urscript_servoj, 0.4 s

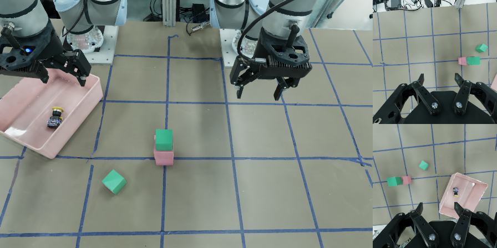R joints 90 -91 91 -89 -90 4, 482 -241 323, -4 1 -100, -8 -100 0, 87. L joints -92 -88 -96 -74 91 1, 526 222 335, 20 0 -98, -5 -100 -1, 87. Camera 865 17 797, -49 6 -87, 2 100 6
servoj([1.5664, -1.5857, 1.5939, -1.5567, -1.5689, 0.0715]) # right
rq_move(2) # right
servoj([-1.6122, -1.5431, -1.6678, -1.2912, 1.5826, 0.0116]) # left
rq_move(3) # left

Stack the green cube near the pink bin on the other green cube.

rq_move(1) # right
servoj([-1.6016, -1.5346, -1.6697, -1.2990, 1.5796, 0.0221]) # left
rq_move(0) # left
